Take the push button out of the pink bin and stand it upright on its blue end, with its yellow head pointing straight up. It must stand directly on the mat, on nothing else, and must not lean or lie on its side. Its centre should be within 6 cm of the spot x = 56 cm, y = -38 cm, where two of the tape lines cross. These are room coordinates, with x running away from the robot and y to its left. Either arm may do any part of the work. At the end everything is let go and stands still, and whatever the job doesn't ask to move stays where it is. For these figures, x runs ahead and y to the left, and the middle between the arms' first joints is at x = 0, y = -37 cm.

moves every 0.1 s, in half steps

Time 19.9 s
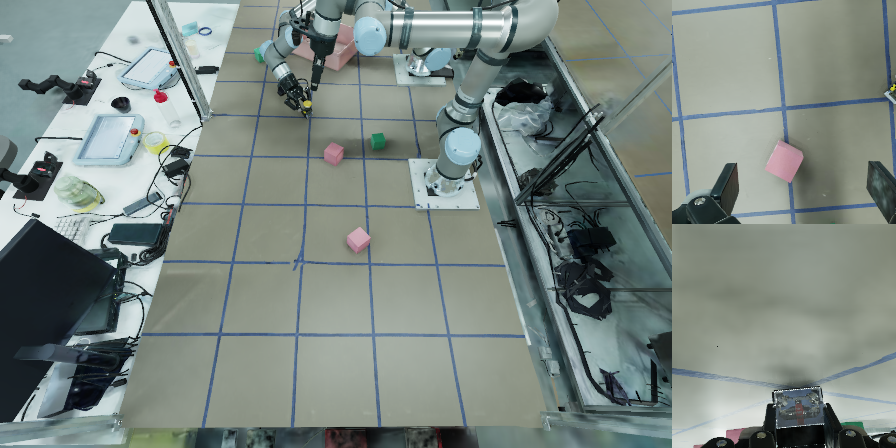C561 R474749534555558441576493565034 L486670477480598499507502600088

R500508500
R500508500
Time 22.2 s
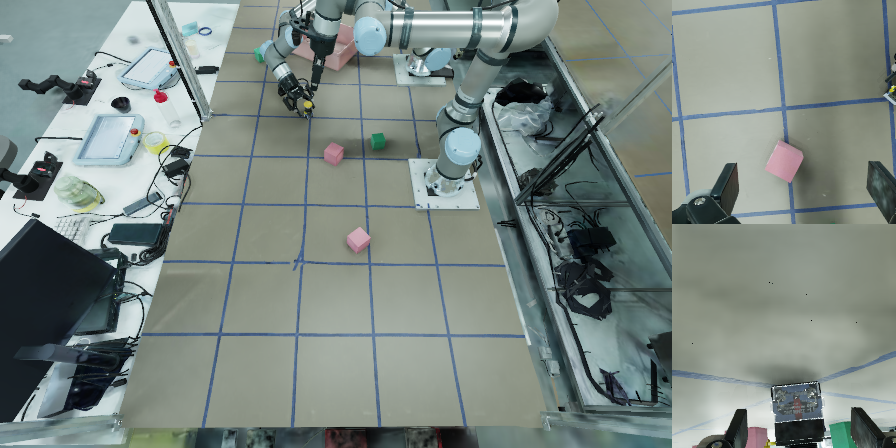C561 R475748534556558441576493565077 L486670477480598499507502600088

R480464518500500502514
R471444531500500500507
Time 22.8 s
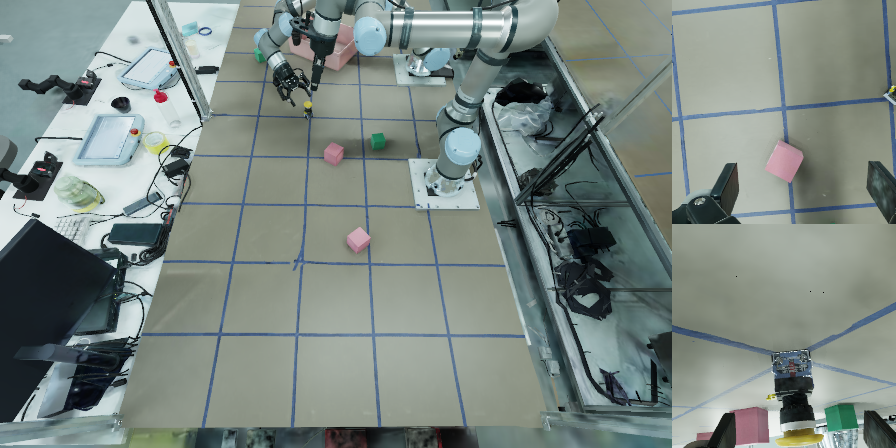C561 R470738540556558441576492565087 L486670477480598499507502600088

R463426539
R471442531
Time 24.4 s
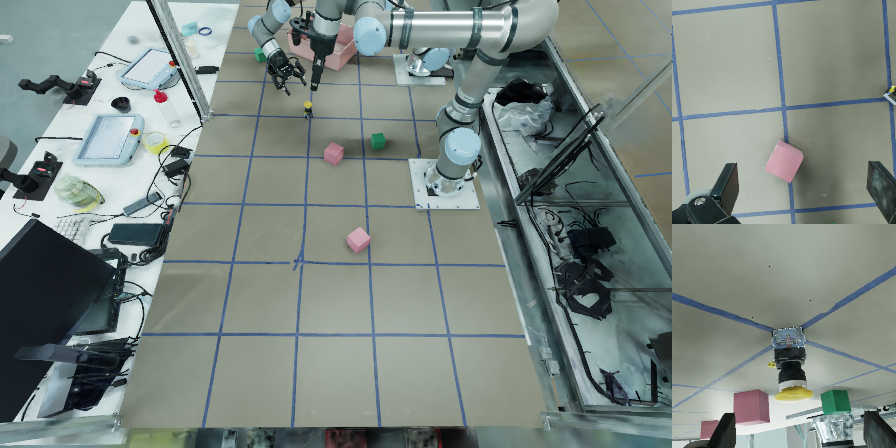C561 R465729545556558441576493565087 L486670477480598499507502600088

hold
hold
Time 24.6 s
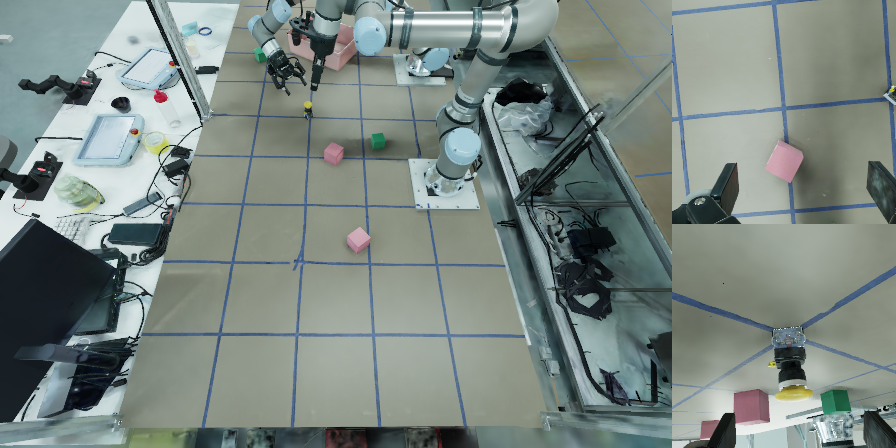C561 R465729545556558441576493565087 L486670477480598499507502600088

hold
hold
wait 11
done
